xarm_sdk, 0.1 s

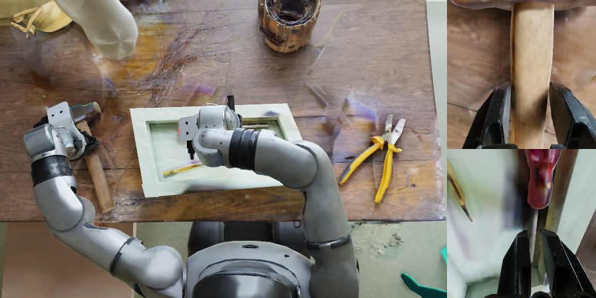R 284 32 87, 13 -14 -98, 99 9 12, 10. L 248 373 24, 11 4 -99, 38 -92 0, 29. Camera 145 -1 858, 12 6 -99, 2 -100 -6
right.set_servo_cartesian([283.5, 31.6, 87.3, 173.3, 8.4, 94.2])
right.set_gripper_position(108)
left.set_servo_cartesian([248.3, 373.2, 23.9, 179.9, -6.9, 22.4])
left.set_gripper_position(308)

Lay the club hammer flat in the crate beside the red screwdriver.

right.set_servo_cartesian([282.6, 32.0, 94.0, 173.2, 8.3, 94.0])
right.set_gripper_position(102)
left.set_servo_cartesian([248.3, 373.2, 24.0, 179.8, -6.9, 22.5])
left.set_gripper_position(0)
